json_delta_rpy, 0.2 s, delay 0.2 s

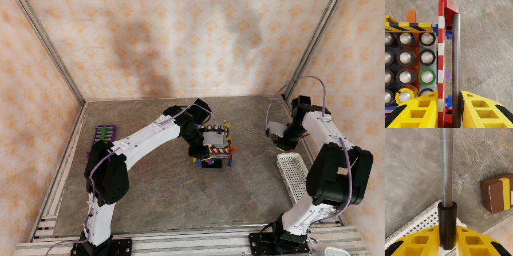R 342 -389 133, 20 -3 -98, 83 -53 18, 15. L 292 -70 166, -2 -48 -88, -100 6 -1, 20. Camera -119 16 833, 62 -4 -78, -5 -100 2

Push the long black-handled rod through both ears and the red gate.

{"right": {"position": {"x": -9.6, "y": -4.8, "z": 11.8}, "rotation": {"roll": -1.9, "pitch": -6.5, "yaw": 3.9}, "grip": 0.00}, "left": {"position": {"x": 0.7, "y": -0.1, "z": 0.5}, "rotation": {"roll": 0.1, "pitch": -0.1, "yaw": 0.0}, "grip": 0.00}}
